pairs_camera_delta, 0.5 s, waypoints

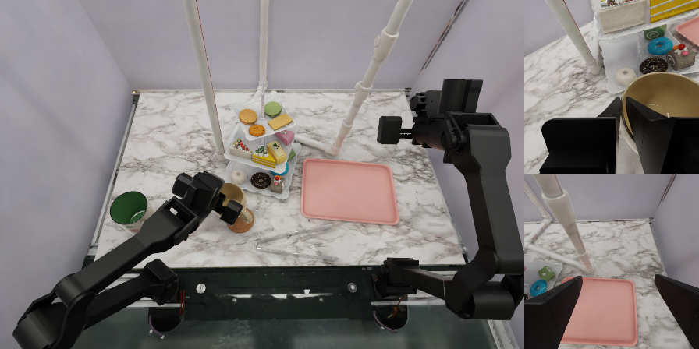R 357 -115 690, 2 -26 96, 100 2 -2, 84. L -131 43 798, 20 -33 92, 87 49 -2, 5. Camera 850, 0 -49 -87

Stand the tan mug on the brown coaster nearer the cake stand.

R: position x=+0 y=+1 z=-1 rotation rx=+0.0 ry=+0.0 rz=+0.2 grip=+2 | L: position x=+30 y=+16 z=-9 rotation rx=+0.3 ry=+3.5 rz=+6.1 grip=-5
